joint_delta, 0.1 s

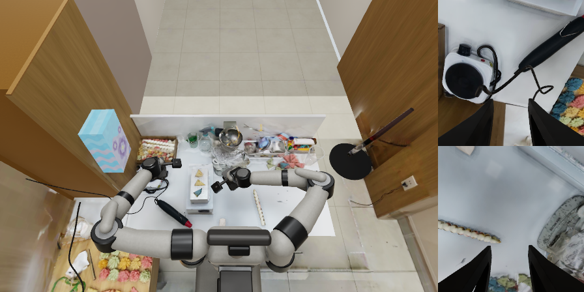R joints -79 38 -85 -128 0 49 -65, 315 0 232, 1 1 -100, 85 53 1, 35. L joints -86 84 -85 -115 12 34 -67, 341 344 285, 0 0 -100, -97 -26 0, 33. Camera -111 47 1346, 50 2 -86, 1 -100 -1

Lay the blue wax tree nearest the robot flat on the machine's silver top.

R494508497494499498497499 L500500500500500500500501
